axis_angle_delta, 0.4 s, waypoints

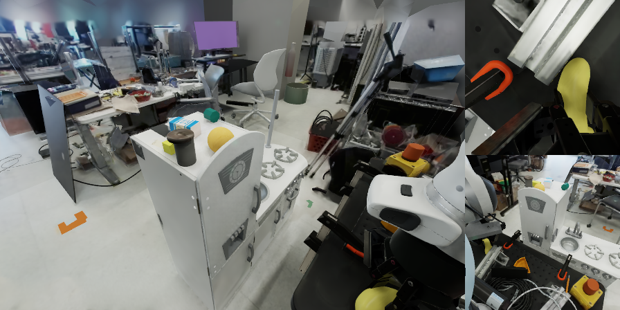R 230 210 14, 0 0 -100, -81 59 0, 28. Camera 312 462 367, 59 -58 -57, -70 -71 0

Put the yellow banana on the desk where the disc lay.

position: -0.2 0.5 -0.5; rotation: -0.06 0.18 0.98 1.0; gripper: 0.0
